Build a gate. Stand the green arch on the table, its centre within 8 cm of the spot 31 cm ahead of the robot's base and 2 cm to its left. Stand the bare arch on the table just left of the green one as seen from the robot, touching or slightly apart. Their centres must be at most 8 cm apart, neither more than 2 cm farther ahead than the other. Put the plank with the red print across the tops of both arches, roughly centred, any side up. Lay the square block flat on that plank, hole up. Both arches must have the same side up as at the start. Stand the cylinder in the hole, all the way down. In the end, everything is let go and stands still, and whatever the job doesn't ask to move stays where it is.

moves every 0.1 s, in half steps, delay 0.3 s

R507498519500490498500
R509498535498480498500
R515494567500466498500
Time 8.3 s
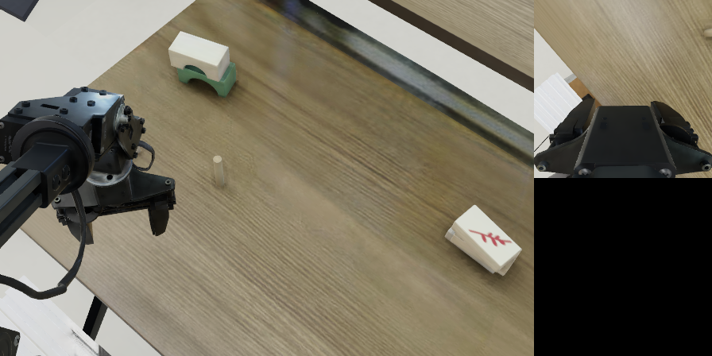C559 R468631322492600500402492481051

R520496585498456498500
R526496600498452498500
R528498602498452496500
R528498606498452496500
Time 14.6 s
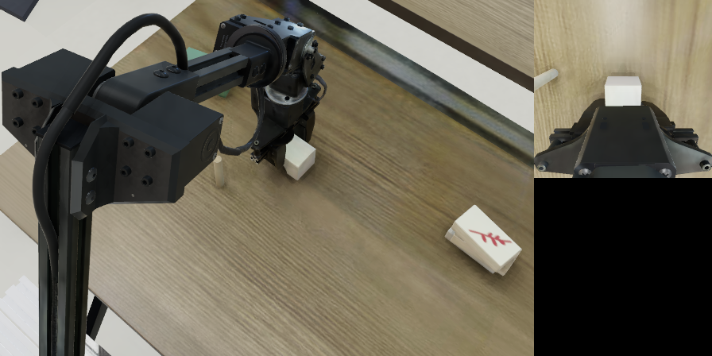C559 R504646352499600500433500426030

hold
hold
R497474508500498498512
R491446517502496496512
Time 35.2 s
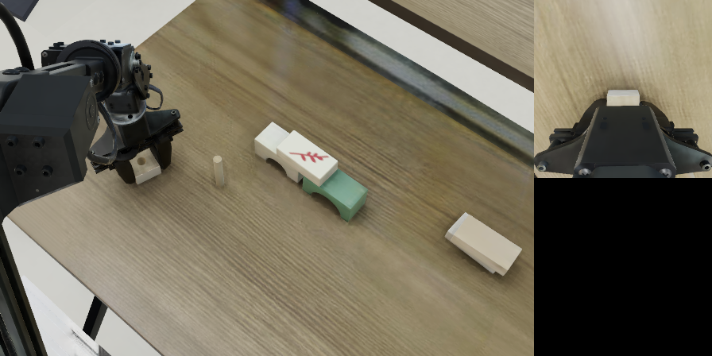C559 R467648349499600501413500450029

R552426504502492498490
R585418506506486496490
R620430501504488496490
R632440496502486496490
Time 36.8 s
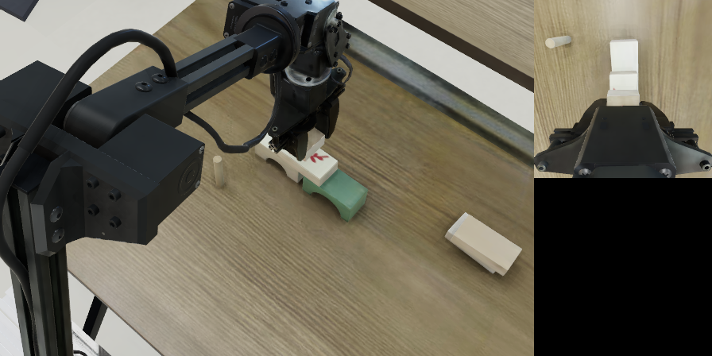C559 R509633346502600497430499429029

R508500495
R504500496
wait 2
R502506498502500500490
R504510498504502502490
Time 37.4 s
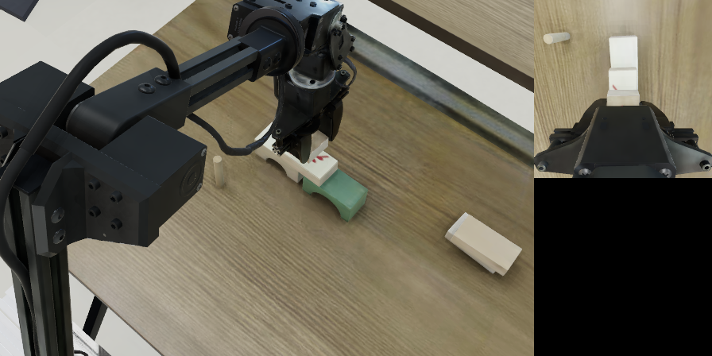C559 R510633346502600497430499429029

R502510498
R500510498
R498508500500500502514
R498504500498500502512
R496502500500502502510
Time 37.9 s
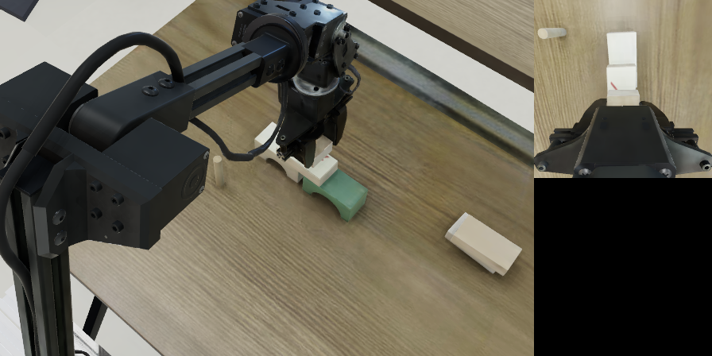C559 R511635345503600498430501429029

hold
hold
hold
R488478505502508502500
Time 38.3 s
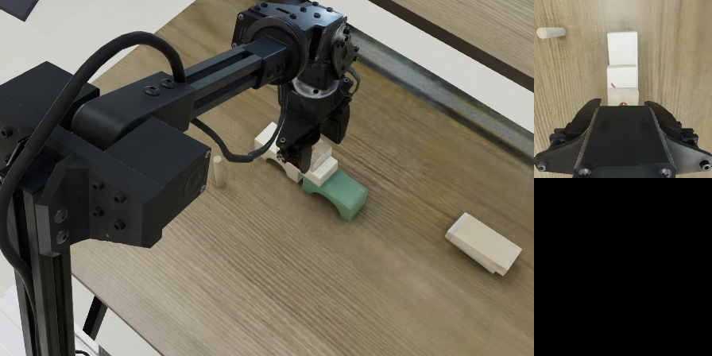C559 R511635345503600498430501429039

R479454508502514502500
R452450504502536500500
R432450499504554500500
R414456500504558502500
R406466499504562502500
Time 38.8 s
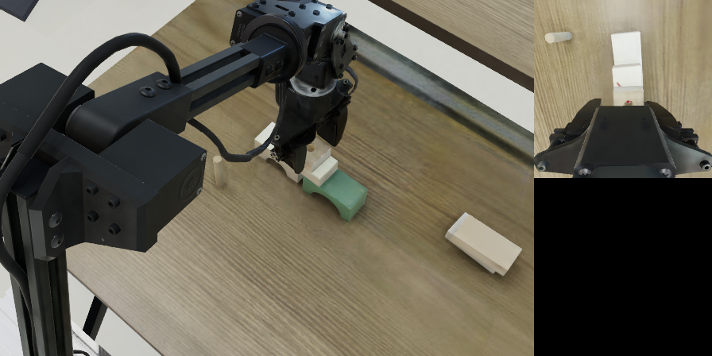C559 R509631344501600498418500442039

R422490502504552500495
R434510503506542500495
R460532501502522502500
R480540502
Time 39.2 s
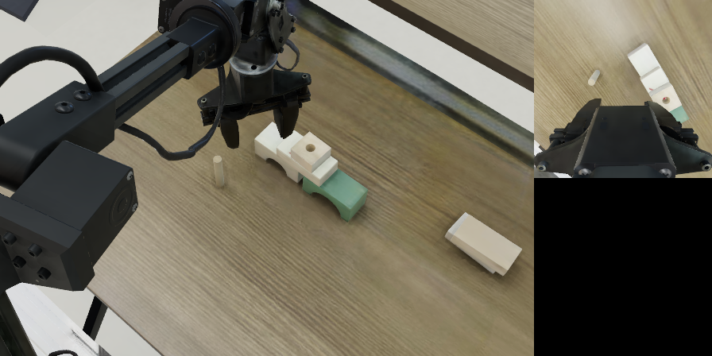C559 R497625344500600500402500480038

R490526501
R492510501
R492502503
R492502503
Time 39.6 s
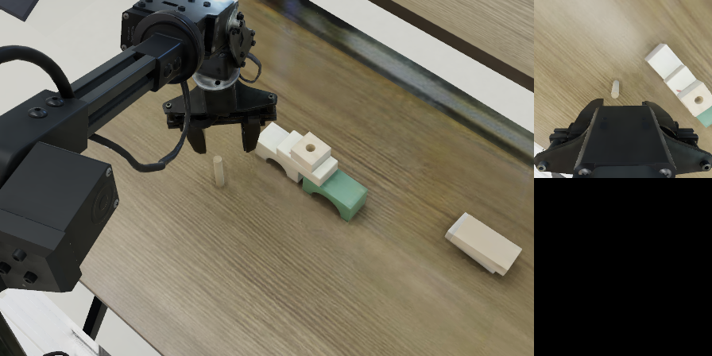C559 R491631343500600502400500494035

R492500503
R492500503
R494502502
hold
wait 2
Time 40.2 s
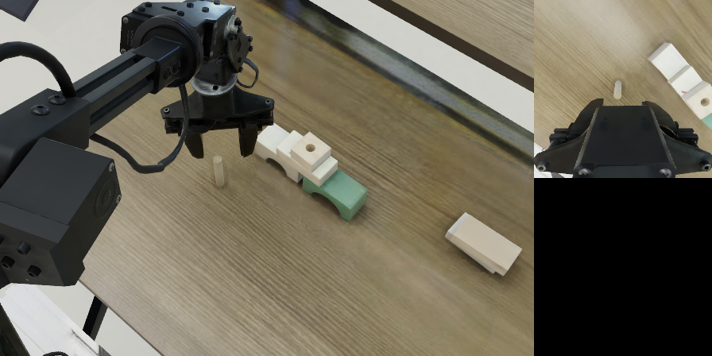C559 R490631344499600502400500494035

hold
R500516500
R500532500498502500500
R498542496
R498542496
R500532498
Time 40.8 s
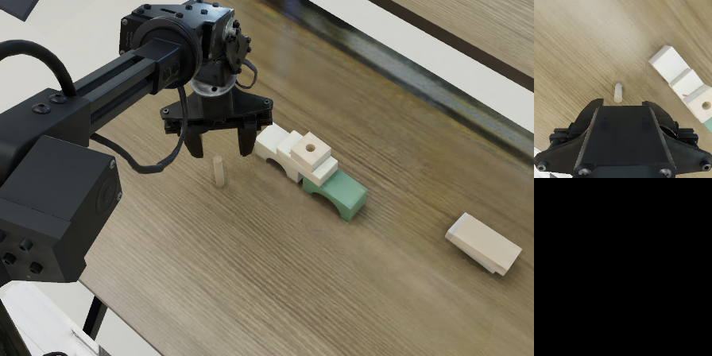C559 R490632344500600503400500494035

R500520498
R500508498500500500466
R500502500500498500466
R500500500500498500481
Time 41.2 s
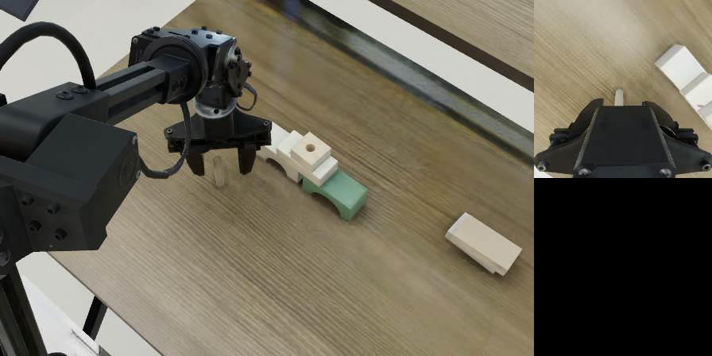C559 R490640344499600501400499495035

R500500500500500500494
R500500500500500500494
R502500500500500500494
hold
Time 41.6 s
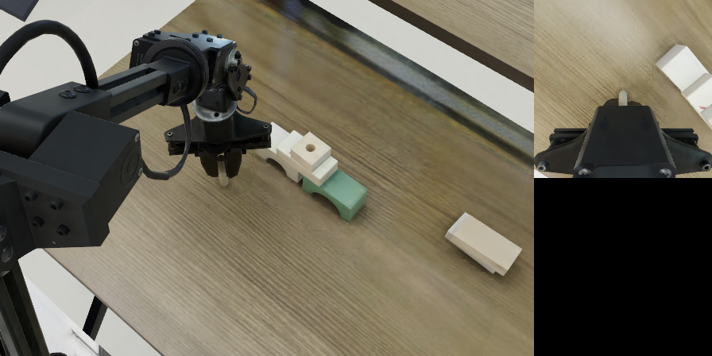C559 R490640344499600501400499495007

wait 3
R514472499498502498494
R526444500498506496494
R550430500480512496494
R566426501464518495494
R584438500454524495494
R590450497446526498494
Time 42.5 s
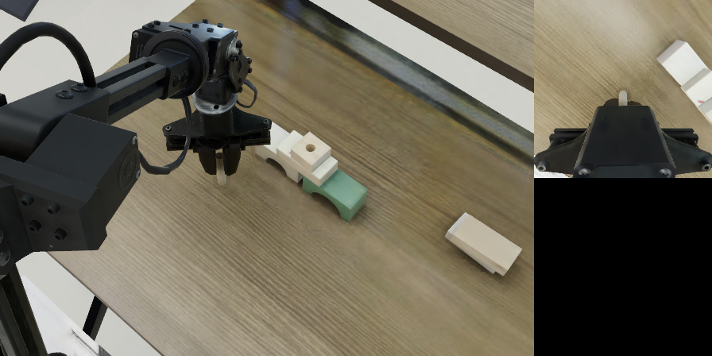C559 R490636343498600495400498495007

R583468506454524495494
R575484512460522495494
R546508521476512498494
R522524528490504497494
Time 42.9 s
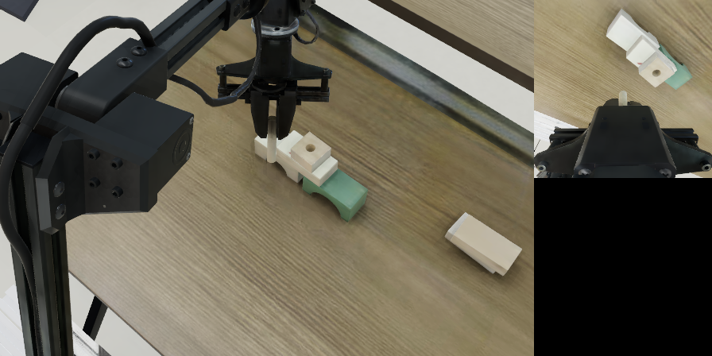C559 R505624345497593463400500510007

R509514513
R506502504
R506496498
R508494497
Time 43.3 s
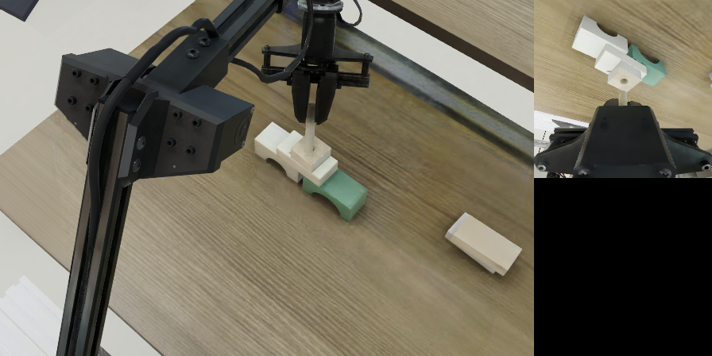C559 R513626349494586450401503516007

R506496498
R506496498
R504496500
R502496500
hold
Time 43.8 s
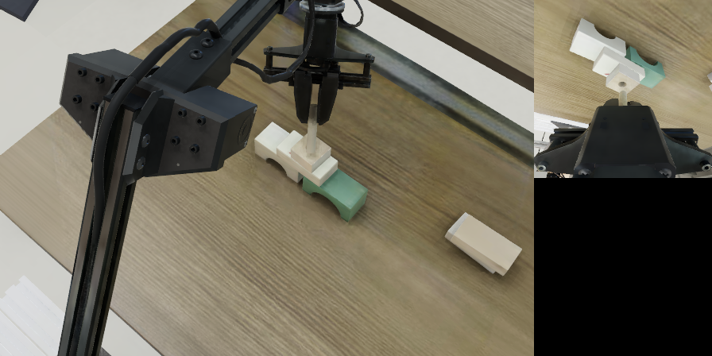C559 R513627349495586449401503517007

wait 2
R504504500
R510506501500504500494
R505508508500502500494
R499510510
R495510510500498502494
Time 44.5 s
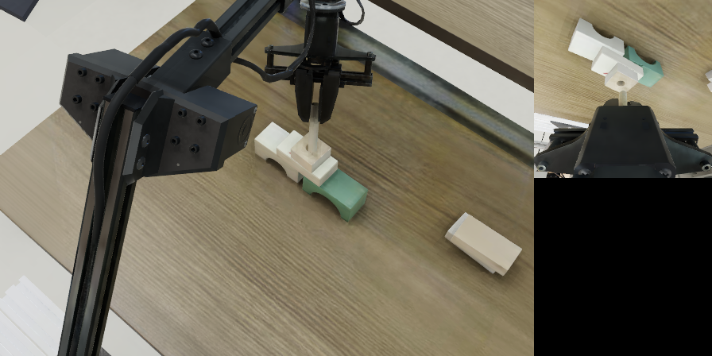C559 R514626349495586449402504517007

R495510510502500504494
R500506502512502501494
R505500492520502497494
R499500488528500498494
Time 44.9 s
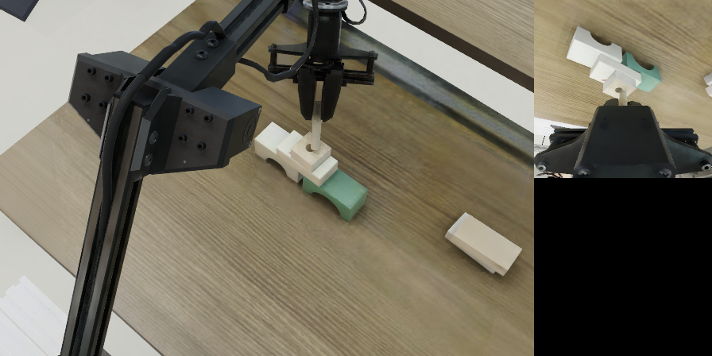C559 R514628351495586450402505518007

R497500486532498500494
R497502484532500500494
R497498484532502498494
R499502484530502498494
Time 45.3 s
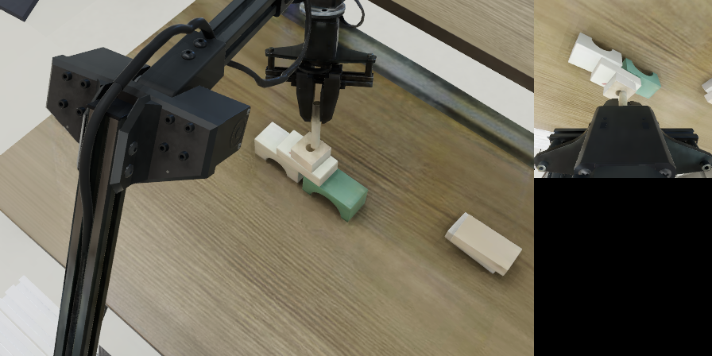C559 R514627350498593462402505517007

R499502484528500498494
R499504486524500496494
R499508486522502498494
R499510490516502501494
